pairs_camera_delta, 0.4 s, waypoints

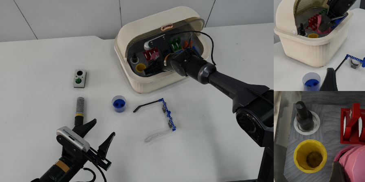R 76 -106 888, -28 -9 96, 88 -42 22, 51. L -99 111 670, 56 -60 57, 82 52 -25, 60. Camera 896, 0 -44 -90

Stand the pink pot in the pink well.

R: position x=+0 y=+2 z=+0 rotation rx=-0.3 ry=+3.8 rz=+6.9 grip=-5 | L: position x=+0 y=+0 z=+0 grip=-1
